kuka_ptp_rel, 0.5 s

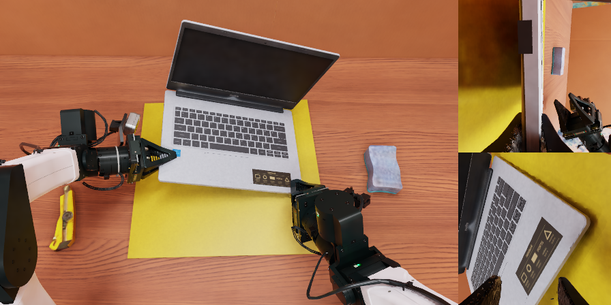R joints 24 77 17 25 4 95, 314 -130 83, 79 25 -56, -54 -14 -83, 37. L joints 6 112 59 -11 68 -23, 387 135 100, 26 -90 -34, 3 -34 94, 13. Camera 52 1 753, 47 1 -88, 1 -100 -1

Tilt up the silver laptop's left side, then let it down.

R: PTP_REL {A1 -18.28, A2 1.34, A3 7.38, A4 -15.48, A5 -18.74, A6 -16.92}
R: GRIP(36.4)
L: PTP_REL {A1 -0.79, A2 -0.53, A3 -0.47, A4 -0.49, A5 -2.58, A6 -2.03}
L: GRIP(0.1)
